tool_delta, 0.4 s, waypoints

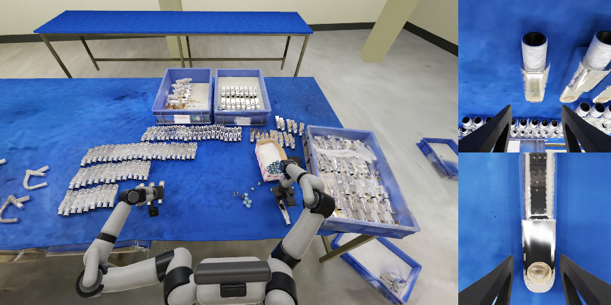R 302 988 460, 6 94 -32, -98 0 -18, 43. L -368 944 491, -7 86 51, -99 1 -15, 45. Camera 1013, 1 77 63, 100 -2 0

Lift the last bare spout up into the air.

R496502508500502500502 L500498490500501501501
